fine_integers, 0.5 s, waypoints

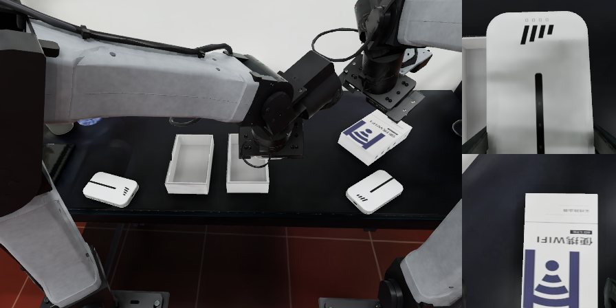R 388 -267 122, 39 -32 -87, -76 -64 -11, 97. L 283 -49 101, 53 -6 -85, -2 -100 6, 63. Camera -94 -8 519, 65 6 -76, 4 -100 -4
38820,-26703,12182,26328,-12744,7648,9737,28294,-4913,10102,29632,-136,8456,6295

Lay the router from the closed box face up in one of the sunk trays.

37533,-27940,8926,25646,-12519,6497,9772,28226,-3090,8992,30397,-125,8133,5669
